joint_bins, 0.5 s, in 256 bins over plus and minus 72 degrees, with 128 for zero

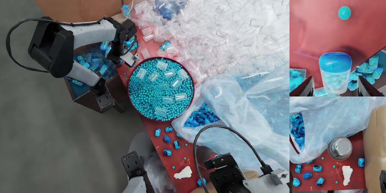R joints -13 77 99 -84 -5 -11, 275 -274 307, 48 -1 -88, 0 -100 1, 98. L joints 25 80 43 -56 -12 77, 159 343 37, -14 16 -98, -79 -62 1, 50. Camera 118 -70 723, 11 22 -97, 89 -45 0

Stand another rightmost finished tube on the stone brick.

128 128 128 128 128 128 255 131 131 124 136 128 132 131
